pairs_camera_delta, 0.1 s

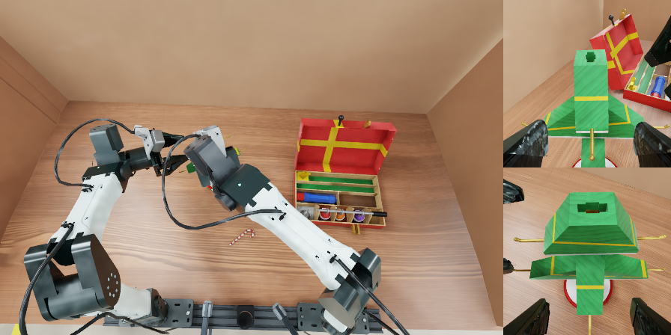R -100 -25 672, -27 -32 91, 93 -33 16, 54. L -188 -54 697, 90 -28 32, 39 84 -37, 51. Camera 862, -1 -45 -89

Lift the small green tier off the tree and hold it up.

R: position x=+0 y=+0 z=+0 grip=+1 | L: position x=+32 y=-7 z=+15 rotation rx=-2.3 ry=+0.6 rz=-0.3 grip=+1
